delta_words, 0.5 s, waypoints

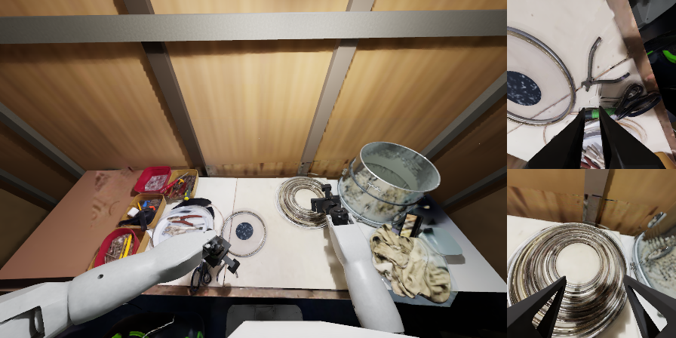R 352 736 438, 8 62 78, 99 -17 3, 89. L -152 782 180, -1 100 2, -59 1 -81, 21. Base. Camera 861, -1 75 66, 100 1 0

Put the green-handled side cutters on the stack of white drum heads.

R right 0 close 1 L right 22 down 19 near 13 tipnear 1 cw 2 open 3 B500500500
